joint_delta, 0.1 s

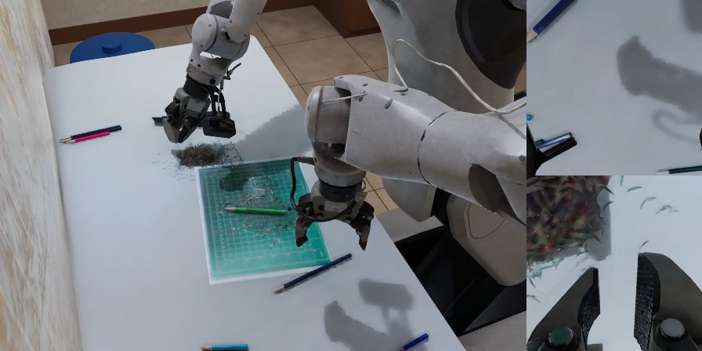R joints -56 -22 26 -107 -93 -26 33, 394 -302 36, 49 9 -87, 85 16 50, 19. L joints 1 -45 23 -124 41 -35 -63, 249 155 117, 0 0 -100, -85 53 0, 90. Camera 585 687 814, -28 -69 -67, -93 37 0

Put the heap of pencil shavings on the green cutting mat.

R502478504507514501531501 L496519503493509489507501
